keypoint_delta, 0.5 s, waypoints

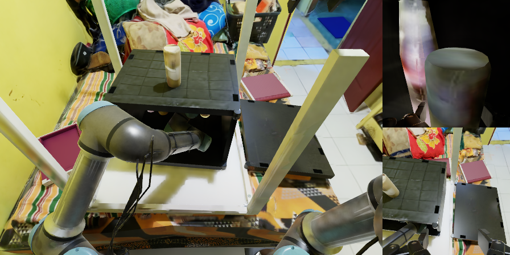R 230 156 417, 0 89 45, 100 -2 2, 73. L -164 818 836, -57 47 68, 78 4 62, 79. Camera 907, 1 79 62, 100 -1 0

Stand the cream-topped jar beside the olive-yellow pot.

R500500500500500500500500500 L577451317524500506502483524
